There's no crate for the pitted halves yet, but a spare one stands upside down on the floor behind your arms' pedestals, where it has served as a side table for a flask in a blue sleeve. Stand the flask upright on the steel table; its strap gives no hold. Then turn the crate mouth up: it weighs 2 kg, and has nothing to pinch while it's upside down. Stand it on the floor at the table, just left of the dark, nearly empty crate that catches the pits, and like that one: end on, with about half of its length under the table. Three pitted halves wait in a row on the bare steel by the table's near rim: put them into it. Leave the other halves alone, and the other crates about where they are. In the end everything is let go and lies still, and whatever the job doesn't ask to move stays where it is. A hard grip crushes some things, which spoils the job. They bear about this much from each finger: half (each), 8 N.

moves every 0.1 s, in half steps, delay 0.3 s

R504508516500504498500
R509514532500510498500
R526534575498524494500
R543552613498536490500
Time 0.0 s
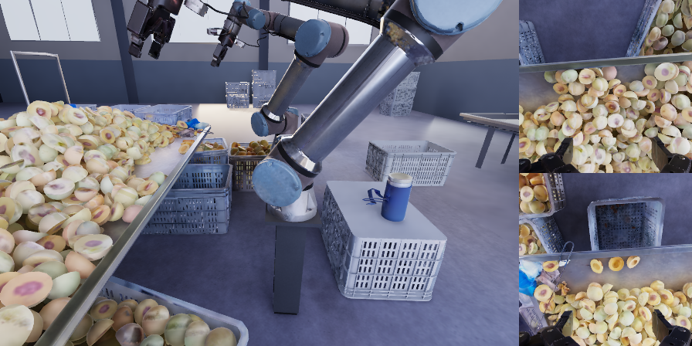C523 R443500589451587502496500400088 L432498409452588504494501400088

R569570654496552486500
R589582681493562482500
R616588695491570482500
R634592700489574480500
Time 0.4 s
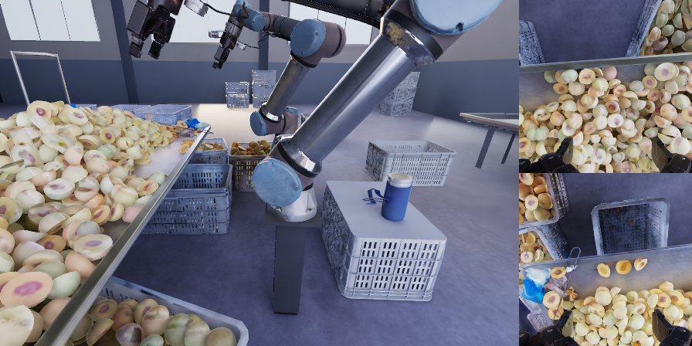C523 R446503597454588505488500401088 L432498409452588504494501400088

R656588693489576482500
R670586687487578482500
R687580673488580484500
R701576662486580484500
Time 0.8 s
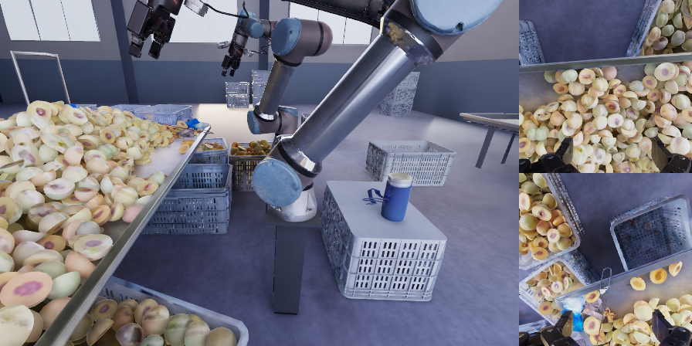C523 R458513619463592514461499408088 L432498409452588504494501400088

R714570644486580486500
R726566631486580488500
R737560611484580490500
R745554597484580490500
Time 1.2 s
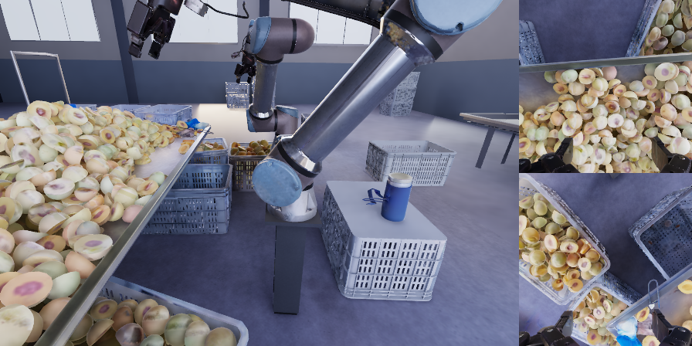C523 R483524644477595520430498428088 L432498409452588504494501400088

R752548577484580492500
R758542560484580492500
R761538538484580494500
R765532522486578496500
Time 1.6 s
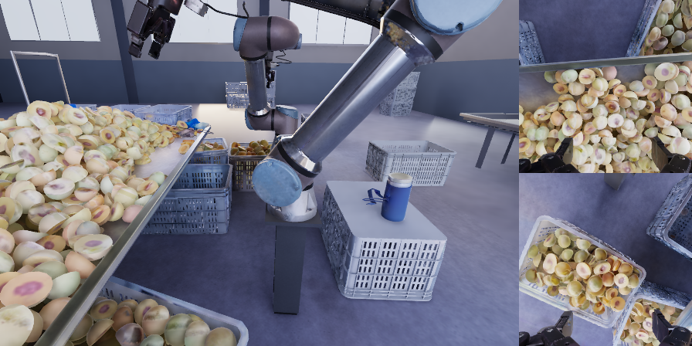C523 R511531657488597520411498455088 L432498409452588504494501400088

R766526502486578498500
R768520486488576498500
R765516466488576498500
R765514450488576500500
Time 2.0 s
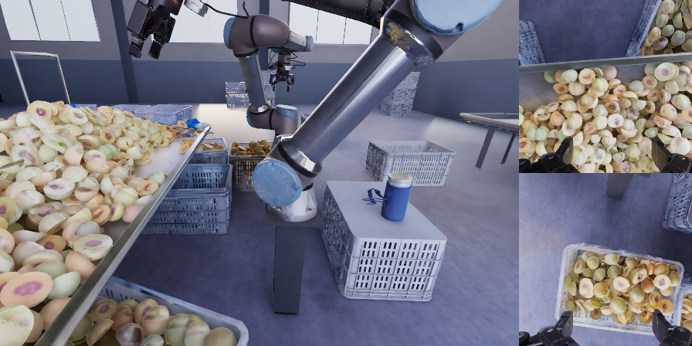C523 R542536662496599516401498487088 L432498409452588504494501400088

R760510430488574500500
R756508414490574502500
R747504397490572502500
R741502383492570502500
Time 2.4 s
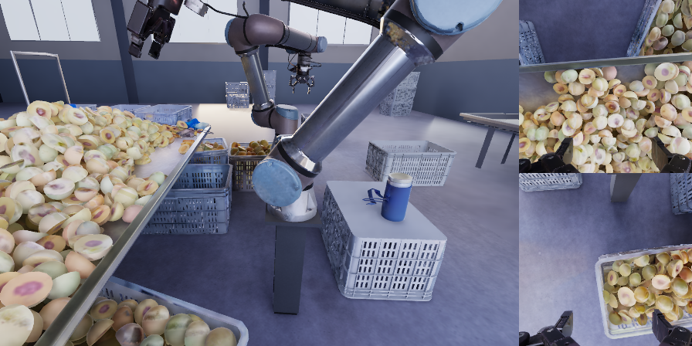C523 R574538658500599511402498519088 L432498409452588504494501400088

R732500367492568502500
R726500353492568502500
R715498338494566502500
R707498326494566504500
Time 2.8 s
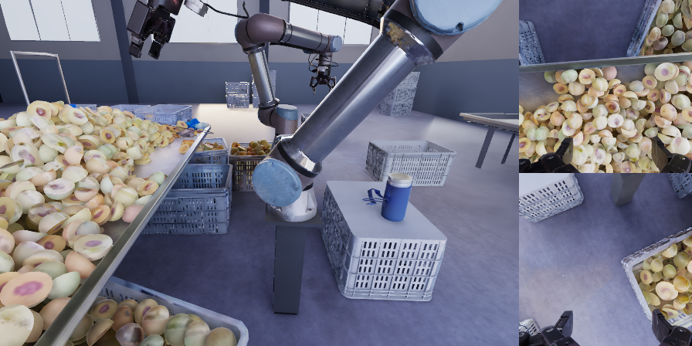C523 R600538648502600507410499544088 L432498409452588504494501400088

R693496312496564504500
R682496303496564504500
R668496291496562504500
R658496283496560502500
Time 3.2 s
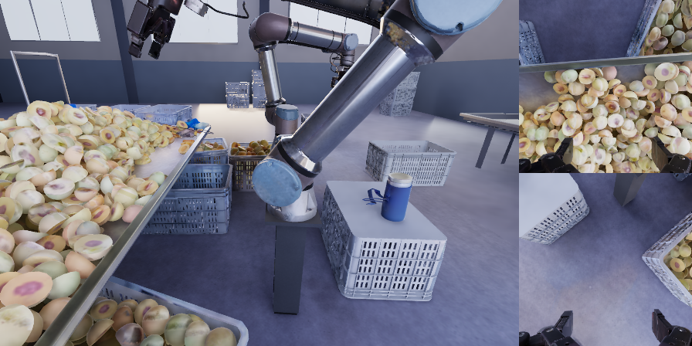C523 R626538630502600504426499567088 L432498409452588504494501400088

R643498274496560502500
R633498268498558502500
R619498258498558502500
R607498253498556502500
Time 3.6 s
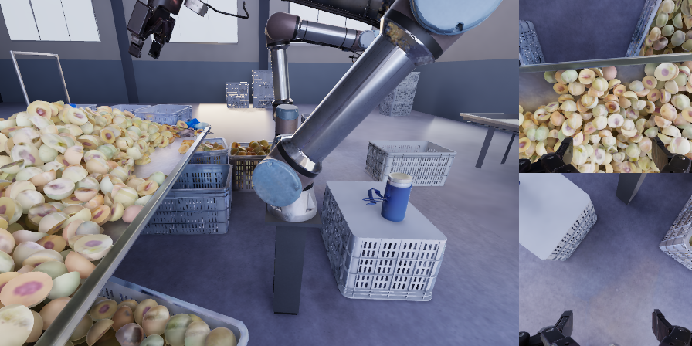C523 R650538603501600501448500585088 L432498409452588504494501400088

R591500247498554502500
R578500244500554502500
R560502246500552502500
R549502250500550502500
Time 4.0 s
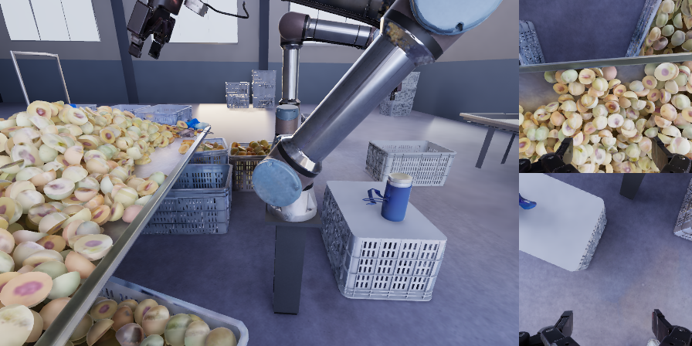C523 R664537574501600500470500595088 L432498409452588504494501400088

R533504279500544502500
R522504307500536500500
R514504352500528500500
R507502386500522500500
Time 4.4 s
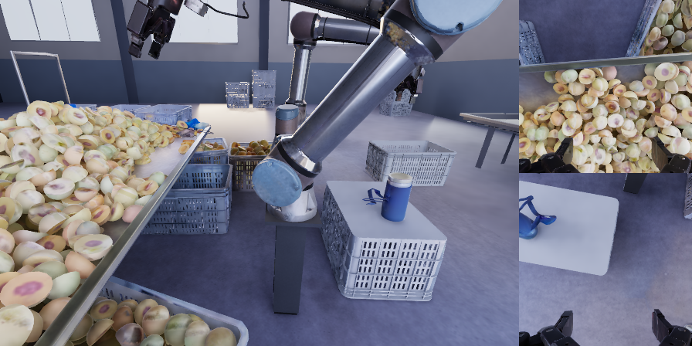C523 R671538544500600500491500600088 L432498409452588504494501400088

R504502426500514500500
R503500456500508500500
R501500476
R502500488
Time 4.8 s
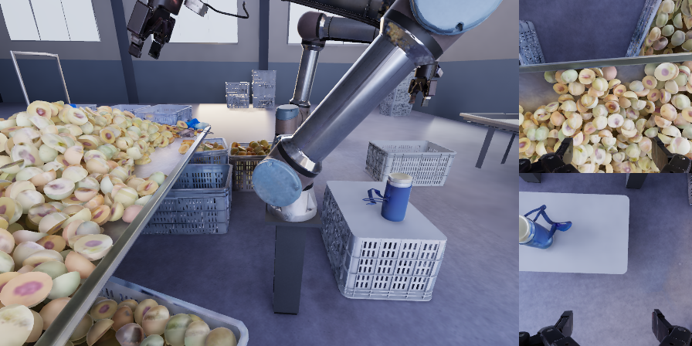C523 R673538528500600500501500600088 L432498409452588504494501400087

R502500494
hold
hold
hold
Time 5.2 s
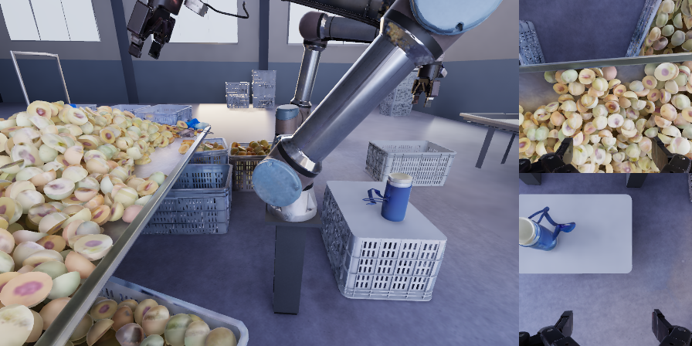C523 R673538524500600500504500600088 L432498409452588504494501400087

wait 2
R494508490
R487516482
R469540455
R452560431
R433582402
R418598382
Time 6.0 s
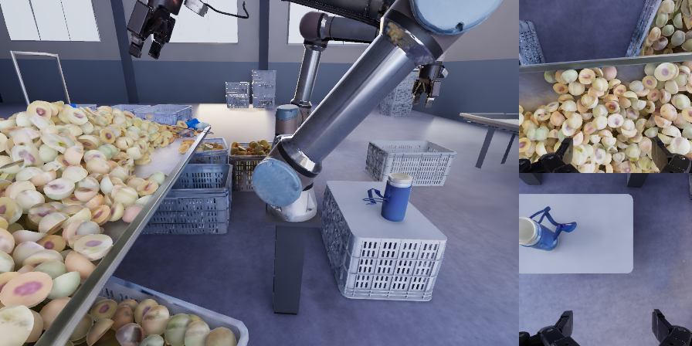C523 R673539523500600500504500600088 L432498409452588504494501400087

R408610367
R402618359
R398622355
R398626353
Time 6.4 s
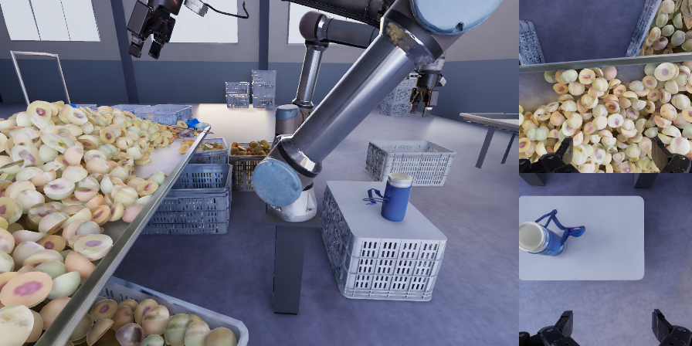C523 R665549510500600500504500600088 L432498409452588504494501400087

R396626353
R396626353
R400622359
R404618363
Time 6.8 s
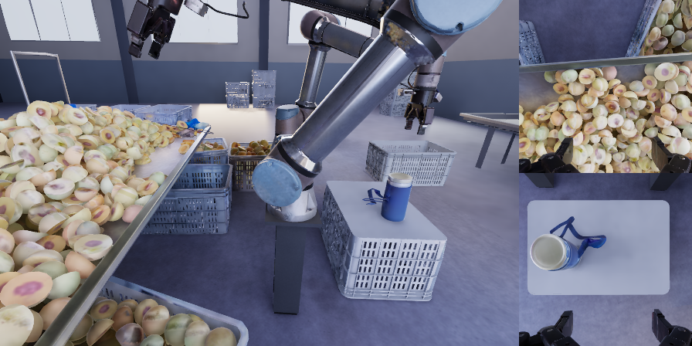C523 R653564492500600500504500600088 L432498409452588504494501400087

R416602382
R429588400
R444568424
R456554441
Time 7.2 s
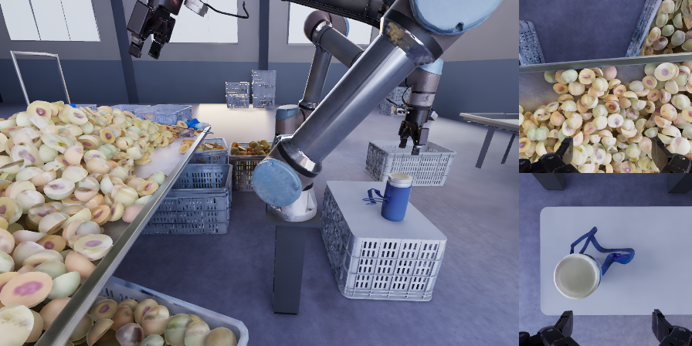C523 R641578475500600500504500600088 L432498409452588504494501400087

R471536463
R481522479
R490514488
R494508496
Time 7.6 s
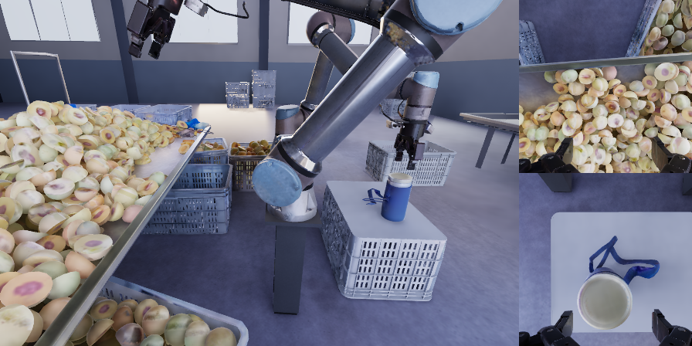C523 R635586466500600500504500600088 L432498409452588504494501400087

R498504500
hold
hold
hold
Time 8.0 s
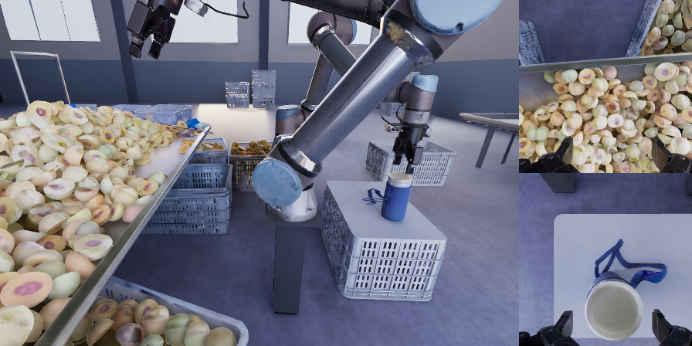C523 R633588464500600500504500600088 L432498409452588504494501400087

hold
hold
hold
hold
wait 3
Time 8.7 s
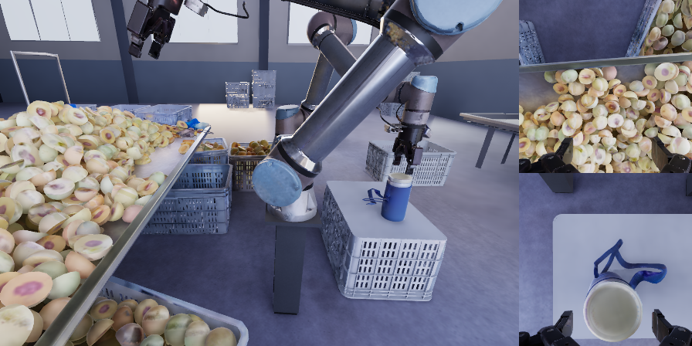C523 R634588465500600500504500600088 L432498409452588504494501400087

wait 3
R500512500
R502522502
R502542504
R500560506
R500570506
R500574506
R500570506
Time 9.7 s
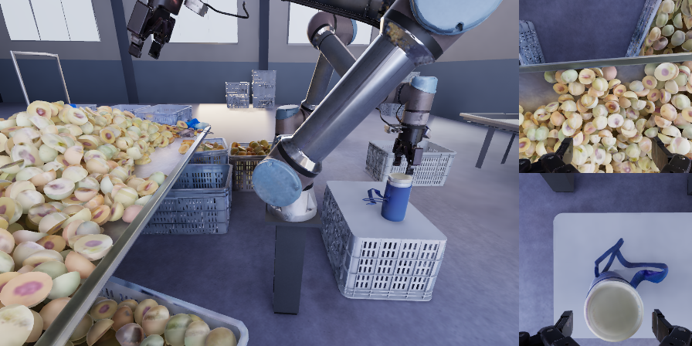C523 R634590464500600500504500600088 L432498409452588504494501400087

R500564504
R500554504
R498546504
R498534504
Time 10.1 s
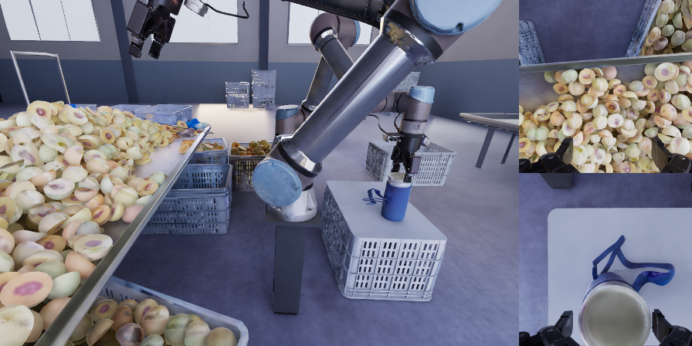C523 R634597465500600500504500600088 L432498409452588504494501400087

R498524504
R498516504502500500460
R498510504502500500460
R500506504502500500460
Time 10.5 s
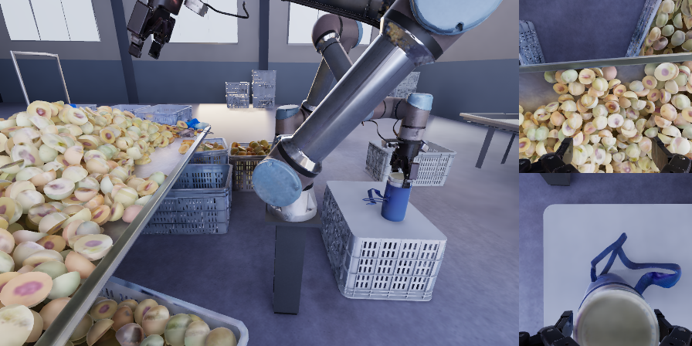C523 R634602465500600500504500600088 L432498409452588504494501400087

hold
R500502502500500502460
R500502502500500502460
R500490502500500502460
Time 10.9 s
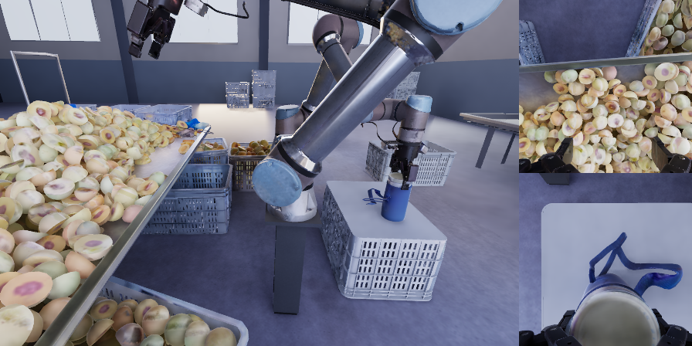C523 R634603465500600500504500600083 L432498409452588504494501400087

R500478502
R498444502
R500410500
R502364496
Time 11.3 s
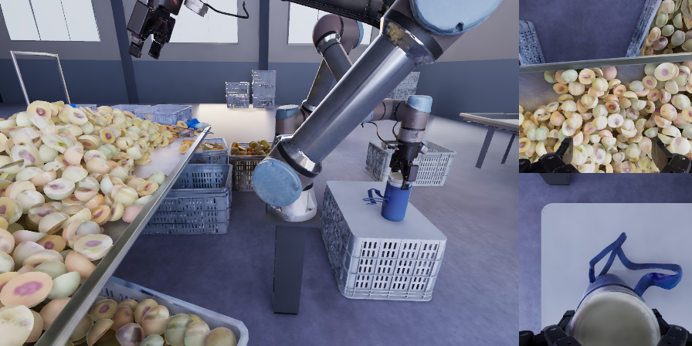C523 R634603465500600500504500600084 L432498409452588504494501400087

R502330496
R502316496
R502312498
R500330498
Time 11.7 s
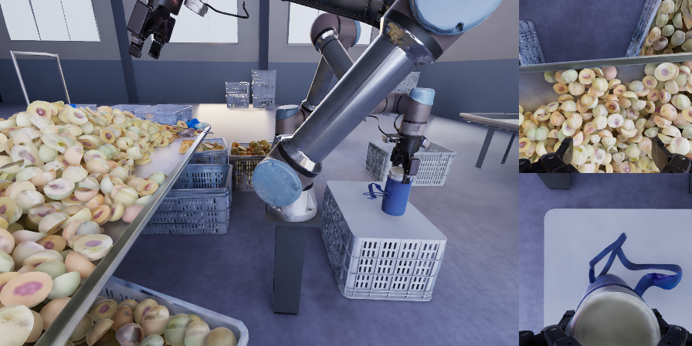C523 R634595466499600501504499600083 L432498409452588504494501400087

R500350498
R500382500
R500408500
R500438500
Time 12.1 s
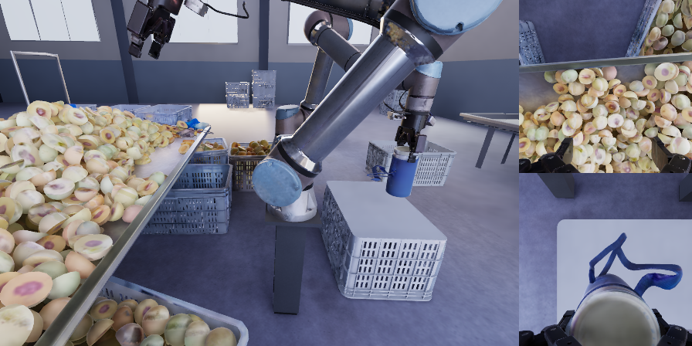C523 R634573465499600501504499600083 L432498409452588504494501400087

R500458498
R500474498
R502482498
R502486498
